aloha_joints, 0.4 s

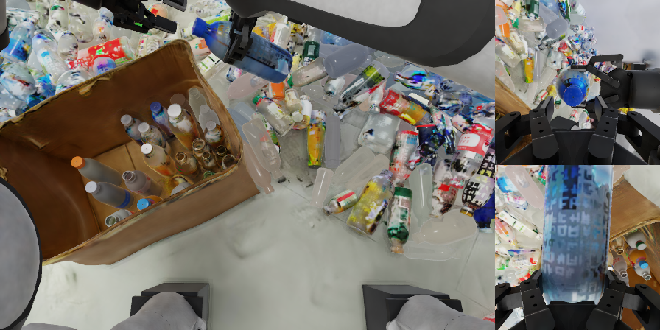R joints 40 21 -7 -94 24 125 70, 552 146 486, 1 36 -93, -100 3 0, 62. L joints -17 12 35 -108 -61 86 -10, 562 244 545, -3 -86 -50, -1 -50 86, 52. Camera 172 104 938, 29 2 -96, 1 -100 -1
[-0.298, 0.209, 0.616, -1.887, -1.058, 1.504, -0.167, 0.61, 0.704, 0.363, -0.121, -1.638, 0.412, 2.178, 1.213, 0.73]

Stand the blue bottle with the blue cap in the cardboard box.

[-0.351, 0.158, 0.578, -2.020, -1.132, 1.668, -0.137, 0.61, 0.704, 0.363, -0.121, -1.638, 0.412, 2.178, 1.213, 0.27]
